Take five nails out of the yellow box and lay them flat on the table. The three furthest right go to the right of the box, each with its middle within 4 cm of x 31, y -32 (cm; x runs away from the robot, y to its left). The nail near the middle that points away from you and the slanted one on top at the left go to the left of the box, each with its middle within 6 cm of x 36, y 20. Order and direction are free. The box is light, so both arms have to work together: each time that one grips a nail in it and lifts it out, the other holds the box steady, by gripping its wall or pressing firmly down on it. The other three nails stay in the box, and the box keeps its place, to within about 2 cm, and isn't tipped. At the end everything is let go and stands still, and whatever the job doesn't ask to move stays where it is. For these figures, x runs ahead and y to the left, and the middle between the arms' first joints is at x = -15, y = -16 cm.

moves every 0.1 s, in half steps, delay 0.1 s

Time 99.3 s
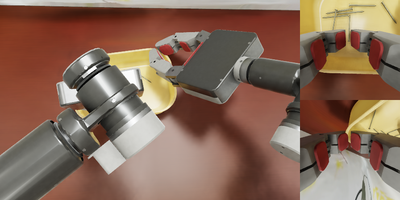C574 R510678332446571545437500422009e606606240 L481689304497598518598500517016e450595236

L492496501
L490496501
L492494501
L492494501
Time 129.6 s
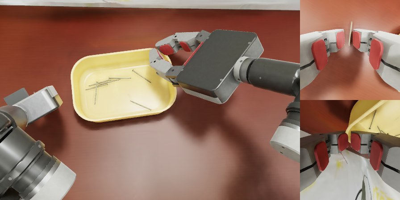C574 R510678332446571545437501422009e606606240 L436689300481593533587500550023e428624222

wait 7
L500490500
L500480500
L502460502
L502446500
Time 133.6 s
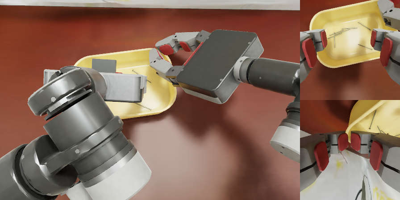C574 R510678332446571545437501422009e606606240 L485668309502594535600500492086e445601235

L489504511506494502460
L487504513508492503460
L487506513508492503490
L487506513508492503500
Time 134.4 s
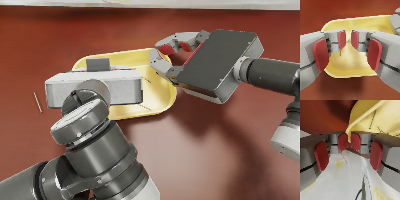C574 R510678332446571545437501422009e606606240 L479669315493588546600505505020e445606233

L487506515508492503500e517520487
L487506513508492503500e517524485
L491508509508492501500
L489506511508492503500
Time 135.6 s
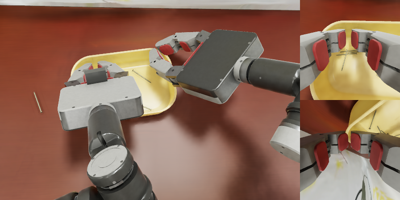C574 R510678332446571545437501422009e606606240 L472682321482577561598508520020e446623223

L498516498e516520477
L502506496
hold
hold
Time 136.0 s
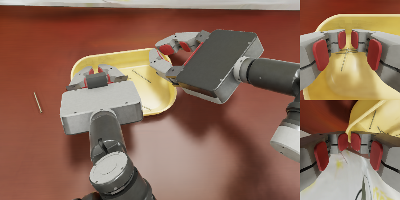C574 R510678332446571545437501422009e606606240 L472685321482576562598508519020e447626219

hold
L500502500502500502500
L500504498
L500506496504500500500
L500504498e508522475
L500504498e514516479
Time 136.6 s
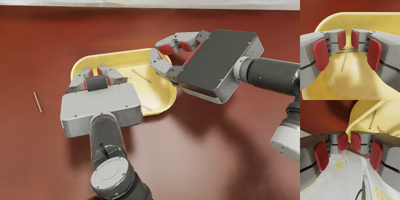C574 R510678332446571545437501422009e606606240 L472686321481575564598508520020e447628218

L502504496502500500500
L500504496504502502500
L498504496
L500504498504500502500
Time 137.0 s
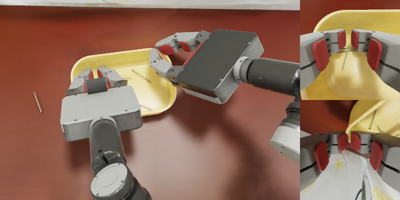C574 R510678332446571545437501422009e606606240 L472687320481574565598508519020e449631214

L500504498e510516477
L500506496504500500500e512518473
L502506496504500500500
L500506496504500502500
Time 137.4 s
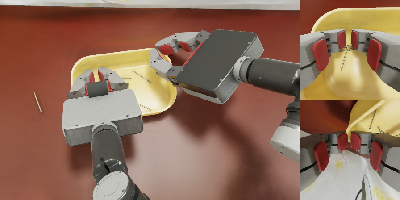C574 R510678332446571545437501422009e606606240 L472687320481572567598508519020e450633211

hold
hold
hold
hold
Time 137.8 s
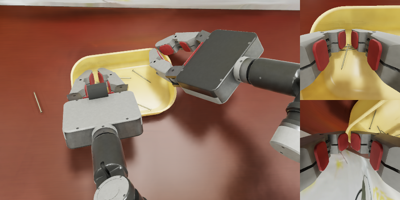C574 R510678332446571545437500422009e606606240 L472688319481570568598508519020e449634210

hold
L500500500500500500491
L500500500500500500491
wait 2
L500502500e509504489
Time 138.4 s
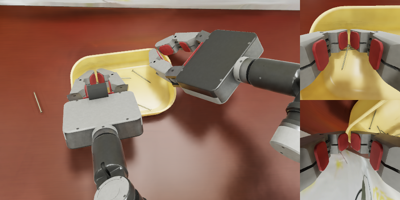C574 R510678332446571544437500422009e606606240 L472688319481570568598508519012e449634210

Le511504489
hold
L500500502
hold
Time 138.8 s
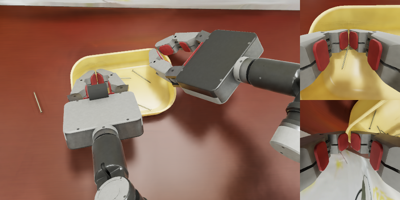C574 R510678332446571544437500422009e606606240 L472688319481570568598508519011e450635209

hold
L500502500
hold
hold
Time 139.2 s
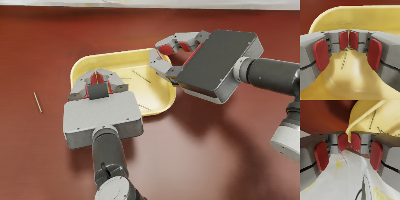C574 R510678332446571544437500422009e606606240 L472688320481570569598508519011e450635209

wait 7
L498500502
L498500502
L500502500
hold
hold
hold
L500496500
L500492500
L500488500
L500484500
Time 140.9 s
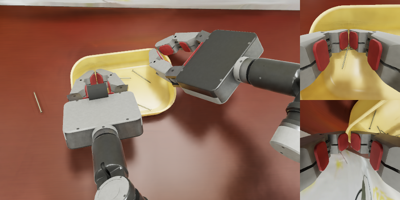C574 R510678332446571544437500422009e606606240 L472688319480570568598509519011e451634209

L502480500
L500480500
L500490500
hold
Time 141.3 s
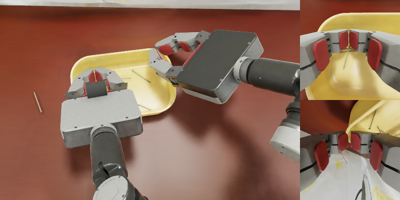C574 R510678332446571544437500422009e606606240 L471684319480570568598509519011e451634209

hold
hold
L500502500502498498508
L500504502502496498508
L500504502502496498500
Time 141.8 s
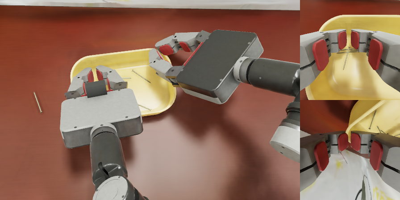C574 R510678332446571544437500422009e606606240 L471684319480570569598508520018e451634209

L500504500502496496500
L500504500502494496500
L500504500502494496500
L500504500502496498500
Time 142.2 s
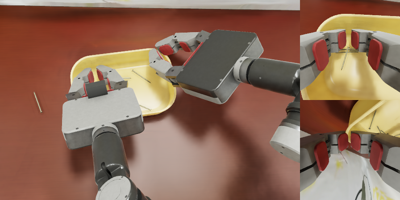C574 R510678332446571544437500422009e606606240 L472684320480570569597505524019e452634209

L500506500502496498500
L500506500502494496500
L498506500502494496500
hold
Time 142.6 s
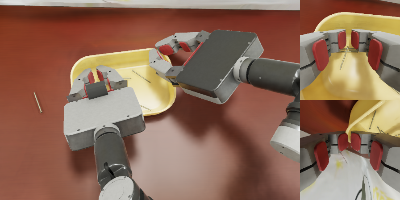C574 R510678332446571544437500422009e606606240 L471685320479569569596503527019e453634209

hold
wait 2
L502502500
L502504500
L500504500
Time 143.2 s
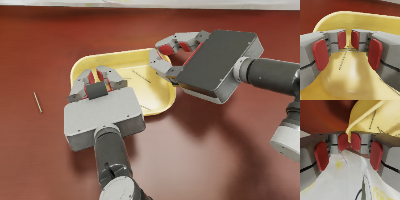C574 R510678332446571544437500422009e606606240 L472686320479569569596502528019e453634208

L500504500
hold
L500504500
L500506500
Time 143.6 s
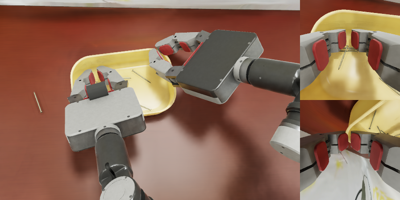C574 R510678332446571544437500422009e606606240 L472686320479569569596502528019e453634208

L500504498
L500504498
hold
hold
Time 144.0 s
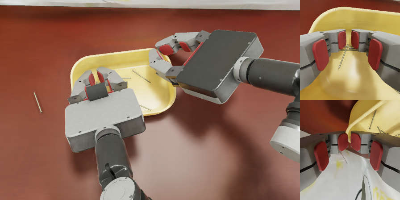C574 R510678332446571544437500422009e606606240 L472688320479569569596502528019e453634208

hold
hold
hold
L500502500
hold
L498502500
hold
L498504500
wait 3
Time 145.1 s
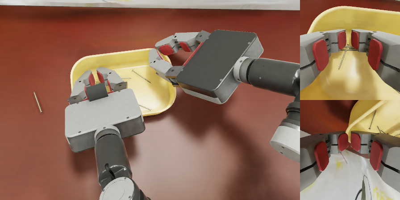C574 R510678332446571544437500422009e606606240 L471688320479569569596502528019e452635208

hold
L500500500500500500491
L500500500500500500491
hold
L500502498
hold
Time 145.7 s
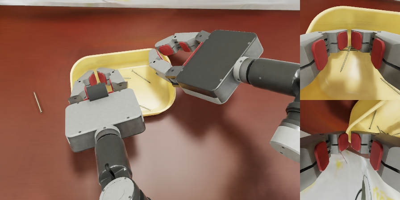C574 R510678332446571544437500422009e606606240 L472688320479569569596501528010e452635208

hold
hold
hold
hold
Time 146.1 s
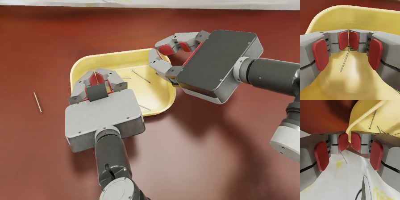C574 R510678332446571544437500422009e606606240 L472688320479569569596502528009e452635208

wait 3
L504490502498500500510
L506478502494500500510
L508482497490504499500
L508488493486506497500
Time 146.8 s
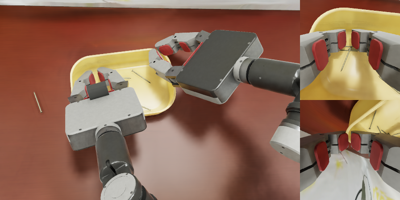C574 R510678332446571544437500422009e606606240 L472687319479572566596503527017e454633210

L507494489484508495500
L509496487482508495500e486476533
L507498485482508495500e481470540
L503496488482510495500
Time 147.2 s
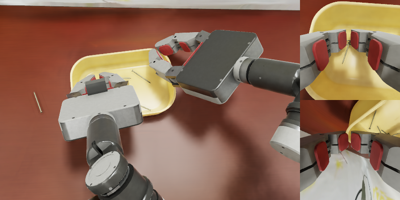C574 R510678332446571544437500422009e606606240 L474686316485581557598503521017e453628215

L505498486482510495500
L505498488482508495500
L507500485480510498500e483460539
L505502484480510499500e479456540
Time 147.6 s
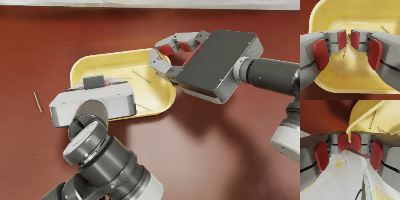C574 R510678332446571544437500422009e606606240 L475687312492589545599503513017e452621222

L499500486482510499500
L503502484482510497500
L503504484482508497500
L503504484482508499500
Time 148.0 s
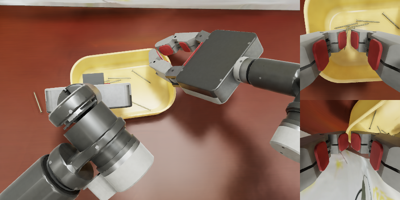C574 R510678332446571544437500422009e606606240 L475688308495595531600503505017e449612229

L503500490488506499500e488456525
L502498494492504499500e483468519
L496500498
hold
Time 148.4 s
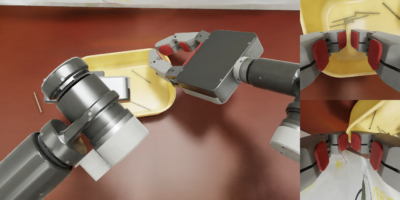C574 R510678332446571544437500422009e606606240 L476688305498597522600502501017e448605233

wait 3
L500502500
L500504500
L500504502
L502504500
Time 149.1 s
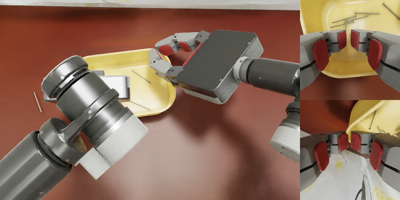C574 R510678332446571544437500422009e606606240 L476689306498597522600502501017e448604233

L502504500e488496505
L502504500e484494507
L498504500
L500504500
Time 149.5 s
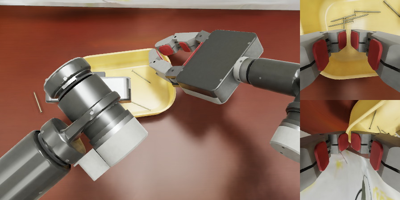C574 R510678332446571544437500422009e606606240 L477690305497597522600502501017e447604234

L500504500
hold
hold
hold
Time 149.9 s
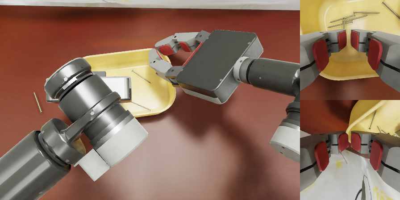C574 R510678332446571544437500422009e606606240 L477690306498597523600502501017e446604233

hold
L500500498504500500500
L500500498506500502500
L500502496506500502500
L500500496508500499500
L500500494508502499500
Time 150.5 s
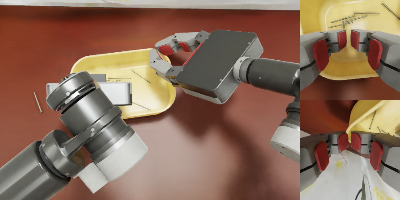C574 R510678332446571544437500422009e606606240 L477690306497596527600503501017e445608232

L500500494508502499500
L500500494506500500500
L500500496506500500500
hold
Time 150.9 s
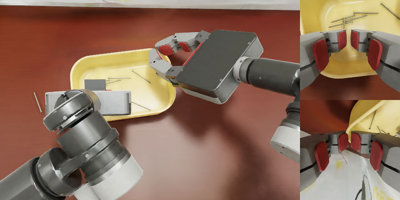C574 R510678332446571544437500422009e606606240 L477689305498595532600503500017e443613230

hold
hold
hold
hold
